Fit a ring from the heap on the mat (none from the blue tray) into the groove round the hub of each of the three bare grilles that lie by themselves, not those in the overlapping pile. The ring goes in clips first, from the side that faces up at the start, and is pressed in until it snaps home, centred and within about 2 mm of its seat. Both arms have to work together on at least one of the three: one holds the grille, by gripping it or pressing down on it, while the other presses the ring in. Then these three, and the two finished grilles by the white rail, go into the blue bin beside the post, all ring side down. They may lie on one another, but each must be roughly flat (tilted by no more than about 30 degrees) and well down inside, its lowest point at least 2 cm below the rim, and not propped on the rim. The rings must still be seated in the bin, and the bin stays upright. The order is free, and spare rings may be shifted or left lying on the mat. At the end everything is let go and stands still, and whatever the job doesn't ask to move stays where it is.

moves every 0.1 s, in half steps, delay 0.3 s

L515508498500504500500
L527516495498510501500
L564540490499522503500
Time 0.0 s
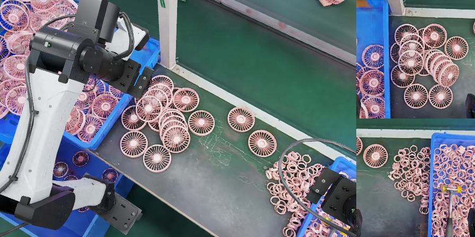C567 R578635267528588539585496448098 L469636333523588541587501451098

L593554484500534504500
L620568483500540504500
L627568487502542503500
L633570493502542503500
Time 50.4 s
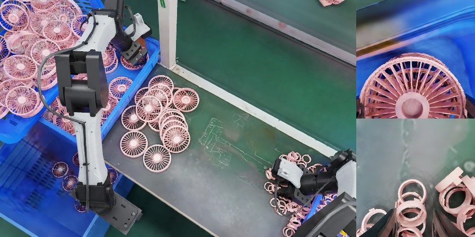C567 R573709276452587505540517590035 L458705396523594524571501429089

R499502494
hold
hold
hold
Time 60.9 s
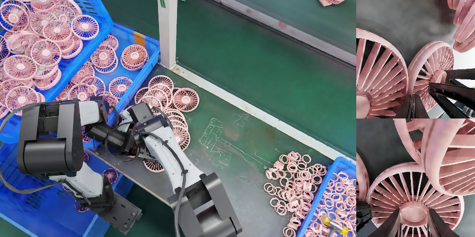C567 R480710301497600497598502482026 L470712304569570482568429482003

R502516496 L500504500
R502516496 L500504500
R502516496 L500504500
R502516496 L493486504
R502516496 L488466507
R499506487 L479436512
R497496476 L472410519
R497478464504500500500 L475414513
R500460456508502498500 L479430503
R501436443511502496500 L487458487496506500500
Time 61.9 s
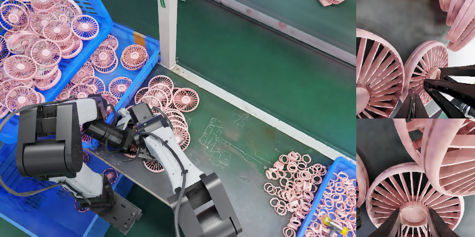C567 R480710301497600498598503482026 L469707307569570483568429482003

R505414446519504496500 L491472489497506502500
R519406470526520517500 L494480490
R535410489530536538500 L494482494
R545424501530548554500 L495484499
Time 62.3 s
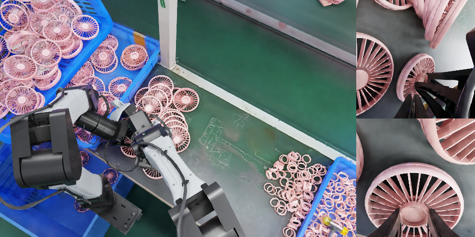C567 R479707292498600500599502484026 L467700308569570482568428483003

R545434517533552567500 L496484500
R534432526537548574500 L496486500
R527428530541544578500 L497492499
R527418533548538581500 L510482497501498497500
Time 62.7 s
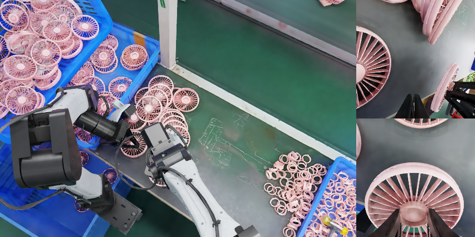C567 R489697288482597513591522466026 L466699308569570481568429482003

R530410536553534582500 L521472497500494493500
R535402535560528581500 L554438496499488482521
R538394536567522579500 L585408494495482473521
R544386535576512574500 L615386490486480457540
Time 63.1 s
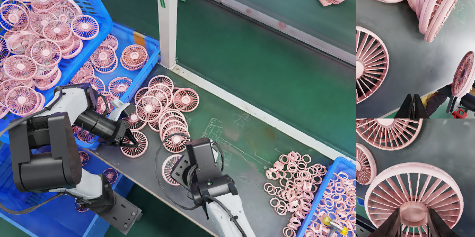C567 R500692288457583535567556451026 L466697307568571482568430480003

R552376532584504567500 L628376492478480448540
R564362530594494556500 L639378492463488438540
R572350523604486543500 L646384495455496431540
R569352515599478523500 L647396501448510431529
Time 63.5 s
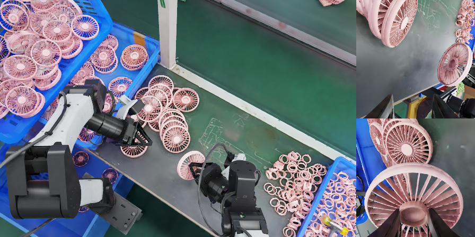C567 R512686290442553562532585459026 L480683305577562484559422481057

R565356503598472505500 L645406505443522431512
R550370494584474492500 L626426500450524443500
R529390485570474484500 L606442491461522453500
R507410484554478482500 L577454480478514467500
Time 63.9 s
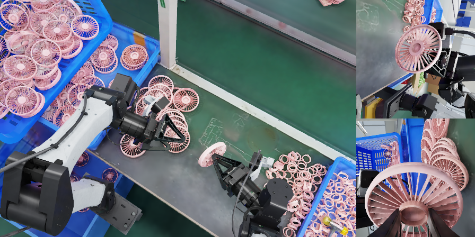C567 R527675295437516576512599489026 L502670300589534468535406499097

R493430488539484484500 L560462476487510475500
R490452487525490487500 L546462480495508480500
R493464492518494492500 L535464484500506484500
R498470497514498492500 L521464492504504484500
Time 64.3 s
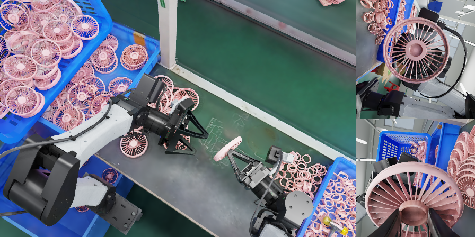C567 R531666293431501572514598513026 L514668298590516459524404515097

R499470498514498492500 L513468502506502487500
R500476500510500494500 L507478500507502489500
R500480500509500495500 L503486498507504491500
R500490500 L501490495508504493500
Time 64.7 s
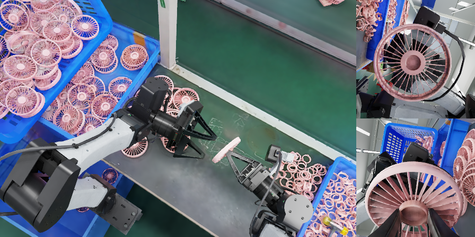C567 R530664292429499570516597517026 L518665297590511457520404518097

R503496501 L501492495508504493500
L501492495508504493500
L501492495508504493500
L500494496506502494500
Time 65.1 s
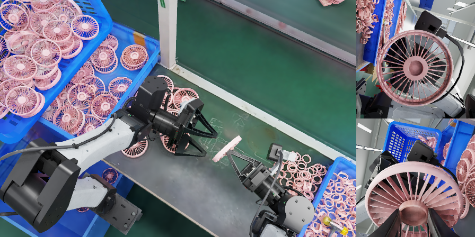C567 R530661292428498570518596521026 L519665297590510458519403518097

L501496497
hold
hold
hold
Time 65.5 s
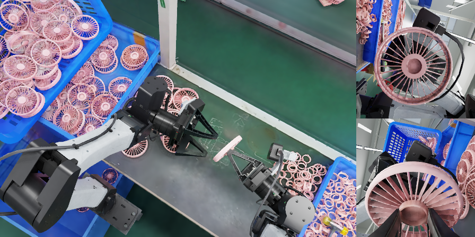C567 R530661292429498570518596521026 L519664296590509457517403515097

hold
hold
L510500489
L522496478
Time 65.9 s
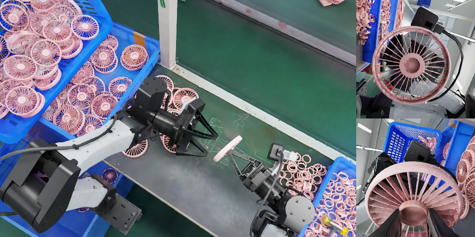C567 R530661292429498570518596521026 L519663296590509457516402514097

L534494471
L540490477
L538494498502492499500
L537500515502490499500
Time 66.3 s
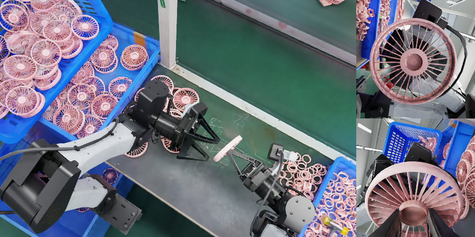C567 R530661292429498570518596521026 L521664291588509453517403515097

L535506532500490500500
L536512537499490503500
L536506541502490499500
L536502541505492497500
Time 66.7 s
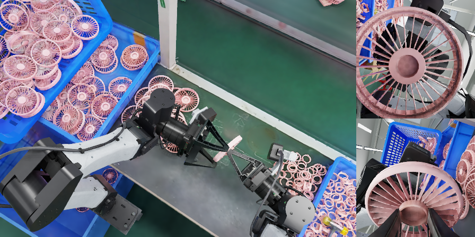C567 R530661292429498570518596521026 L526664289588508453517403515097

L529500534505492497500
L521496524505494497500
L516494519505494497500
L513494518503494498500
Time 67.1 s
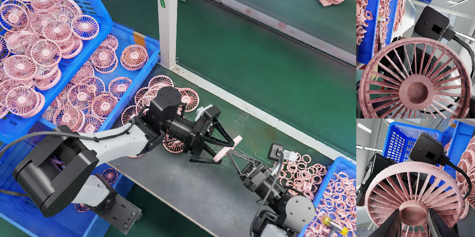C567 R530661292429498570518596521026 L529666293588509454518403516097

L513496518503494501500
L513498518503494501500
L511500514
L505506509
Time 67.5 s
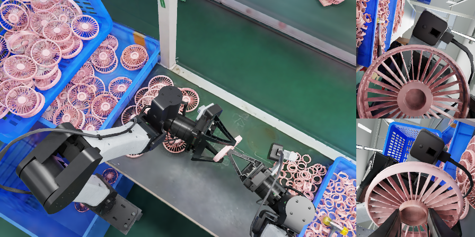C567 R530661292429498570518596521026 L530665294589508454517403515097

L502506503
hold
hold
hold
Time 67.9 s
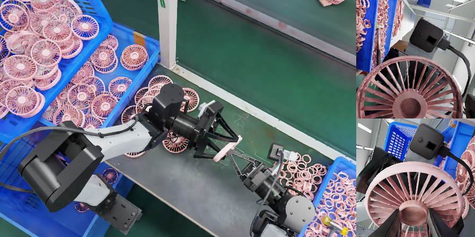C567 R530661292429498570518596521026 L531665295590509456517403515097

hold
L500498500500500500484
L500498500500500500484
L500498500500500500491
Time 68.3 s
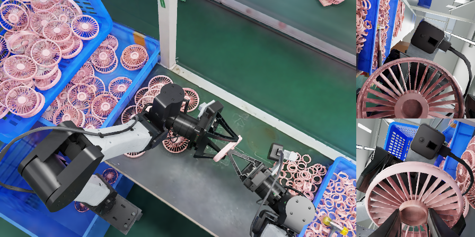C567 R530661292429498570518596521026 L531665295590509457517403514097

L500498500501500497494
L500498500501500497494
L500498500501500497494
R497502499500500500514 L499498498500500500504
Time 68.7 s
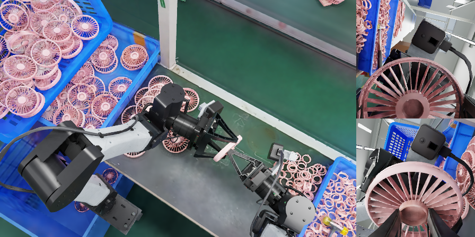C567 R530661292429498570518596521026 L531665295590509457517403515088

R497502499500500500509
R497502499500500500505
hold
hold
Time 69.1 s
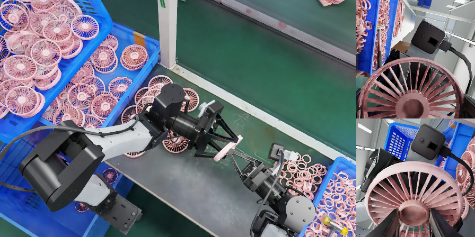C567 R530661292429498570518596521037 L531665296590509457517403514088

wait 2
R512502486497500502500 L484498512
R528502472496500500500 L471498526
R542508468501520486500 L441502546513486502500
R546510468507538468500 L418504562527472503500
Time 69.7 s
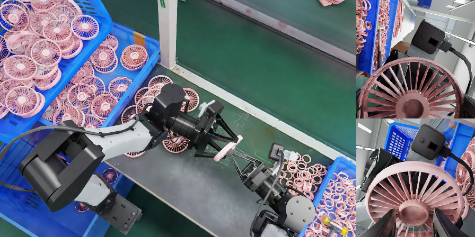C567 R531661292429498570518596521035 L531665296590509457517403515088

R543518475504546449500 L395508567542460508500
R552538486494552439500 L385524568550454514500
R558568496475550434500 L379544571552452529500
R561580497463546426500 L379556574551452539500
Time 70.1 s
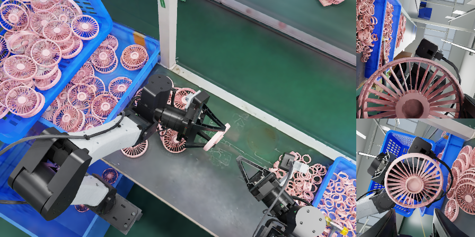C567 R536658287439502580535590524035 L520663306595513472515401505088

R560580492454532418500 L378558577550458549500
R554582485447520415500 L376554578552464557500
R547582477441506416500 L373552580549472567500
R539582472439494417500 L373554580546478573500
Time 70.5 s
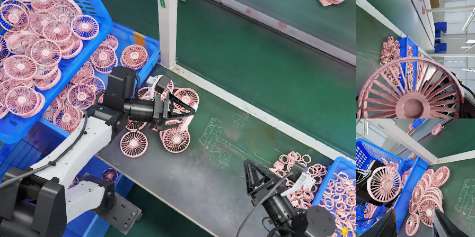C567 R544663287465524590568573507035 L500666321595529506530406484088

R536578470438484418500 L372558585538486580500
R536570470439476420500 L370564586530490587500
R536562470439468424500 L367564593522500592500
R538556470440464426500 L365562594516504593500
